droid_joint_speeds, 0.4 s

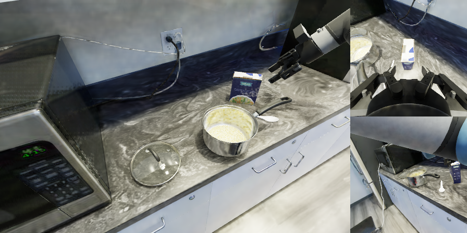R joints -213 -65 96 -135 -52 -69, 706 -119 142, 49 41 -76, 65 -76 1, 78. Camera 341 467 492, 68 -30 -67, -47 -88 -8

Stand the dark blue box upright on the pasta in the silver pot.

[0.04, 0.06, 0.00, -0.08, -0.01, 0.04, 0.08]
